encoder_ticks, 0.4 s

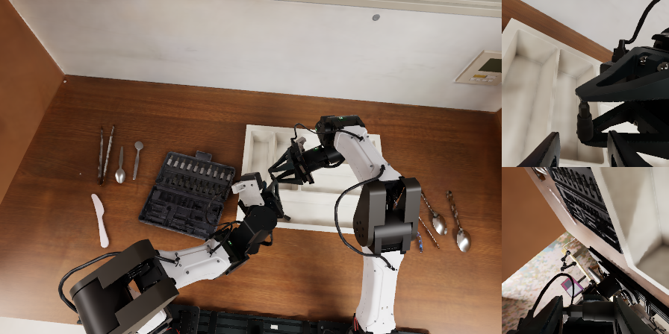R joints 13 136 111 -83 -65 14, 376 -11 136, -32 86 -40, -41 -50 -76, 33. L joints -49 93 34 39 -32 -46, 344 1 139, 92 -23 -32, -2 -84 55, 32. Camera 58 35 845, 43 3 -90, 10 -99 2
2192,3591,3317,1106,1312,2211,33,1490,3112,2434,2486,1679,1519,32

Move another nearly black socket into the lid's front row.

2192,3591,3317,1105,1312,2213,27,1504,3122,2444,2494,1693,1526,32
